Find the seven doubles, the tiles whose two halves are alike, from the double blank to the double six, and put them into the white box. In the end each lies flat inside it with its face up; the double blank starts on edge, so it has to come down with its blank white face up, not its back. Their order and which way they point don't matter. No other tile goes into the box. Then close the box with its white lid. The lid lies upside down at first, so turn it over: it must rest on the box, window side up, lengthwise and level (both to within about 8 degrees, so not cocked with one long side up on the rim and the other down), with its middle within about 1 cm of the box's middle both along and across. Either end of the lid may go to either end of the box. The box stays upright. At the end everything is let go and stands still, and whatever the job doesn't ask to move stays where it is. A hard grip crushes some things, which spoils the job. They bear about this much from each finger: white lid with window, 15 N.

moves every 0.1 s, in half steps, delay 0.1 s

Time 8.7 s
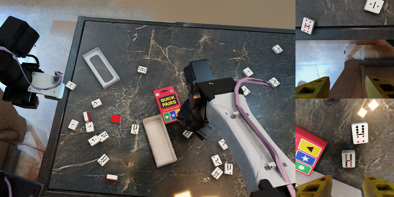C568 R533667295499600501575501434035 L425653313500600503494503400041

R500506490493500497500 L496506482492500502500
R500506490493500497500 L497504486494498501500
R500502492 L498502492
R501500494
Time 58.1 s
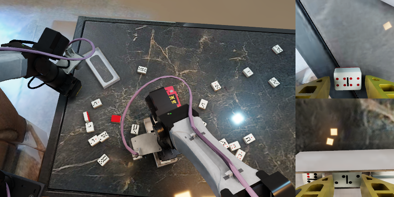C568 R512679284490600499471498596029 L437680333510598516586499449040

R492504539 L497502497
R496506530
R492502512495500497500
R488498501493500497500
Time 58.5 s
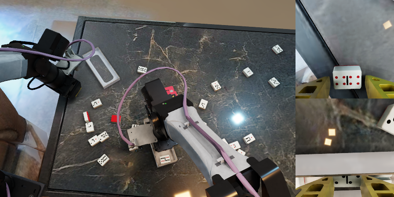C568 R510678289490599500471497596029 L437680332510598515586499449040

R491500504493500497500
R494502511
R498506511
R501510506
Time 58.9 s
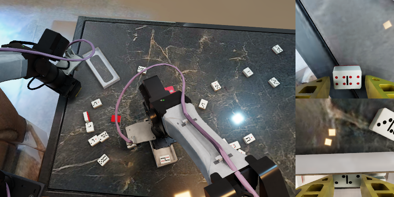C568 R509677291490599500471497596029 L437680332510598515586499449040

R502510502
R502508502
R503508503
R501508504
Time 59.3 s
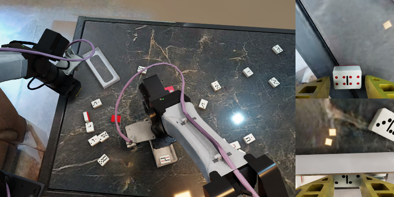C568 R509677291490599499471498596029 L437680332510598515586499449040

R501508504
R502506502
R504506499
R502506500
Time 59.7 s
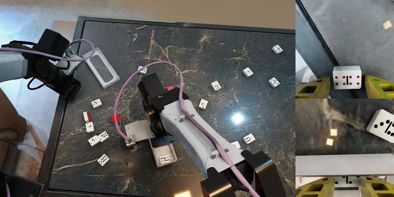C568 R508677291490599498471499596029 L437680332510598515586499449040

R502506498
R502506498
R502506498
R502506500
R502506500
R502506498
R502506498
R502506498500500500514 L500498500500500500485
R502504500502500500506 L500498500502500500484
R500504502 L500498500502500500490
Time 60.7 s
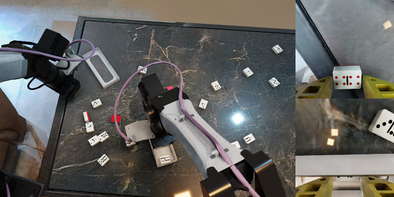C568 R508677290491599496471501596036 L437680332510598515586499449032

R499504506
R503498505 L500498500
R505488505 L500498502
R506464501500500498500 L500488500500500500506
R508442498 L500476498
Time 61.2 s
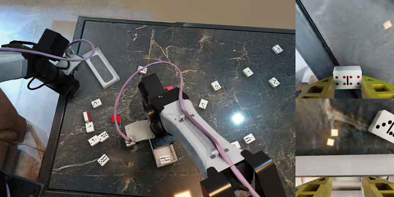C568 R508677291490599497471500596035 L437680332510598516586499449029

R516414497497506497500 L500448492498502500500
R524392499497512495500 L503420487496504501500
R553398519504546491500 L534408480500512500500
R582414535507578486500 L563412470502520500500
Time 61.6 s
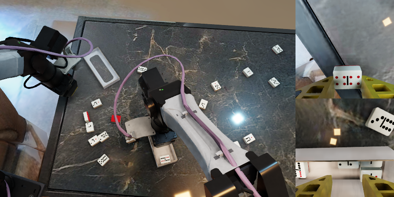C568 R510671291492599494474504597035 L436675330509599513586499448029

R611434547511608483500 L604438444500534500500
R623444557514624480500 L627460427498542500500
R626450560518630482500 L640468420498546500500
R626454562521632483500 L642472421498546498500
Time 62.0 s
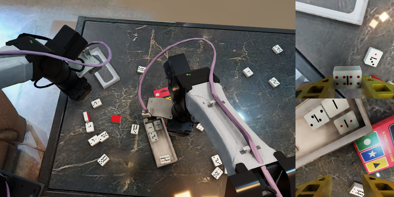C568 R526667299499600498524502597035 L454665322512598513573500431029

R625458564523632485500 L643476423498544500500
R625464566526632486500 L641484424496544501500
R626468568528634488500 L640490420496544501500
R626470568532634489500 L638494420496544501500
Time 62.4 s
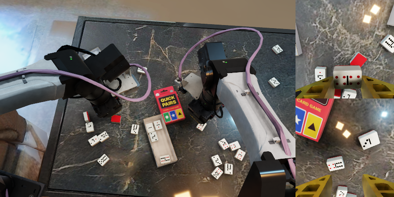C568 R546666307507600503578492562035 L478661309516598510550500414029

R627466572537634490500 L631506426498534500500
R627464574541632491500 L626520431498526500500
R629462576543632492500 L599530447498514500500
R631462573546632494500 L577534460
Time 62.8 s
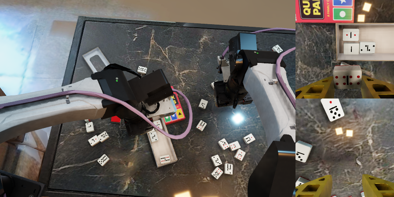C568 R565666315515599507599485501035 L500662296518598506531500405029

R635464574550634495500 L546526477
R638466576552634497500 L533516491500496498500
R638478576548612495500 L520508498
R638488576542590495500 L515502501
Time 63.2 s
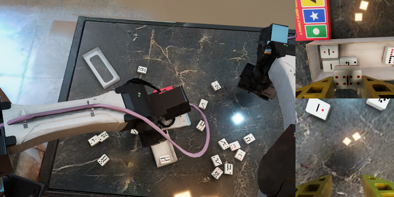C568 R585667325523597512579489440035 L507666291517598504529499404029

R614494563529556494500 L515502503
R593496549521532493500 L515502503
R561484534515514493500 L515502503
R541472528512508491500 L515502503
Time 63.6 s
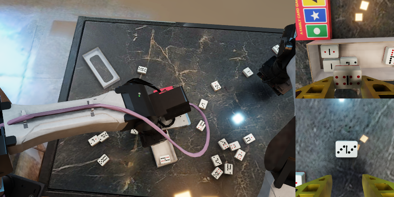C568 R602674332526596514557496418035 L507666291517598505530499405029

R524460525512504491500 L513504501
R517456523510502492500 L508504500
R514456517510502492500 L504502501
R513460513508502492500
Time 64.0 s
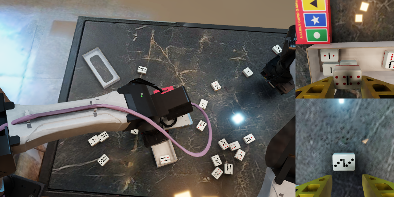C568 R605675334527595515556497417035 L508666292518598505531499405029

R511462512508502492500
R511462512508502492500
R511462512508502492500
R510464510507502494500
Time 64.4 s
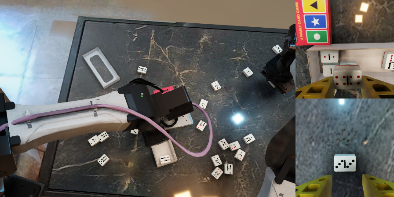C568 R605674334528595515556497417035 L509666292518598505531499405029

R508470507505502495500
R505476503
R500486498
R499490496
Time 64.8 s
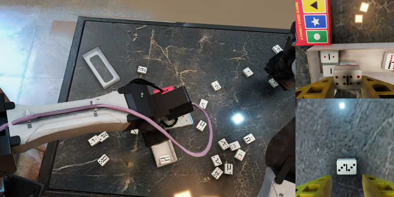C568 R607672336530594517555497417035 L509666292518598505531499405029

R498488498
R498488500
R498490500
R498490502
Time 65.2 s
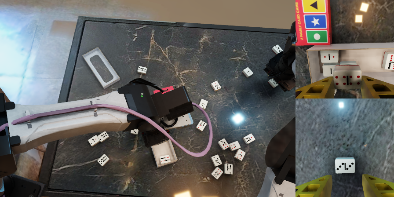C568 R607671335530594516555497416035 L509666292518598505531499405029

R500492502
hold
hold
hold
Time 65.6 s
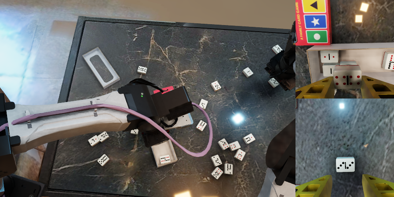C568 R607670335530594517555497416035 L509666292518598505531499405029

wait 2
R498502500500500500507 L503502495500502498500
R498502500500500500507 L506504490501502496500
R500502500 L505506487
L502510483
L497516486
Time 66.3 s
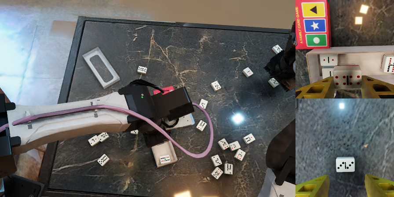C568 R607670335530594517555497416042 L510667291520598506530499405029

L494518491
L495526495
L495532497500498498500
L498536498
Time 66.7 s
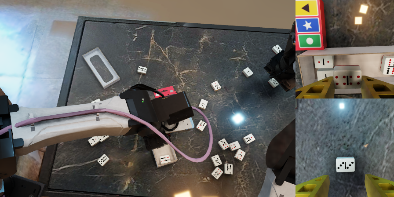C568 R607670335530594517555497416042 L510669290521598506529499404029

L500538498
L502532498
L502528500498498502500
L502524498
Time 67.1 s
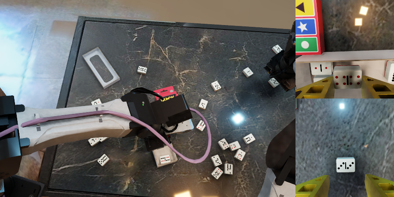C568 R607670336531594517555498416042 L511673291522597506529499404029

L503520497
L506518501
L511516502502500498500
L505510505
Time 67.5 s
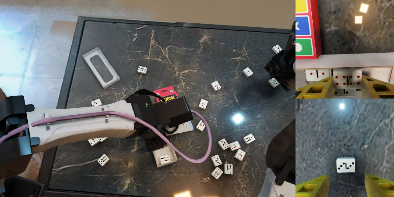C568 R607670336531594518555498416042 L511676291520598505529499404029

L500506508500498498500
L494506511
L490506512
L490506512
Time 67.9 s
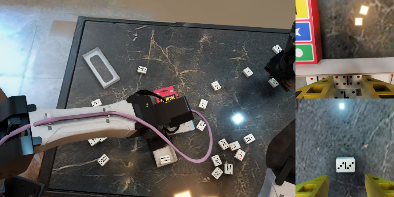C568 R607670335530594517555498416042 L512677291521598506530499404029

L492506508
L495506503
L496506499
L496506499
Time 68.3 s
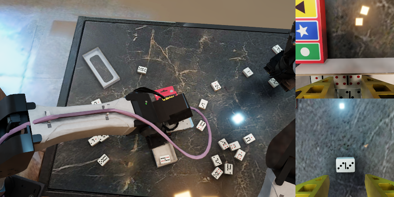C568 R607670335530594517555498416042 L511677293521598506531499405029

L496506499
L496506499
L494506501
L494506501
L496504501
L496504499
